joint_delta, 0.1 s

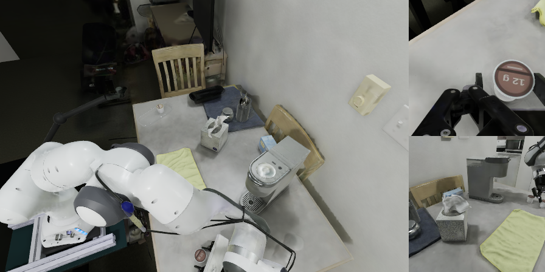R joints -30 55 -13 -78 14 88 -3, 407 -312 43, -50 50 -70, 71 71 0, 64. Camera 361 -472 954, 23 61 -76, 93 -36 0

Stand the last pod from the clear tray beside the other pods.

R497506500527499480503512
